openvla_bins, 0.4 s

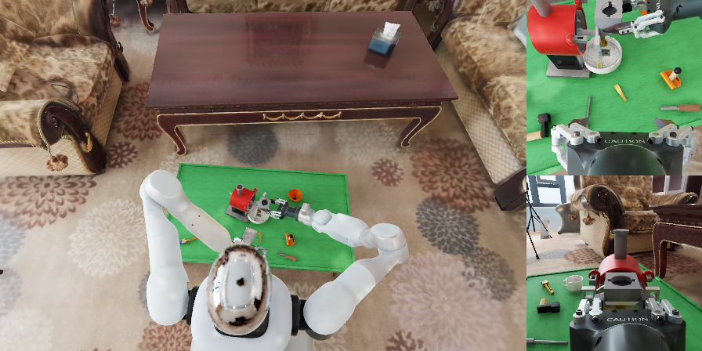R 3 142 1407, -89 -20 41, 39 -79 47, 48. L -47 309 1295, 12 11 99, 93 33 -15, 101. Camera 1651, 2 -51 -86

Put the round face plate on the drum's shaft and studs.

127 126 128 128 128 128 14 128 128 128 128 128 128 255
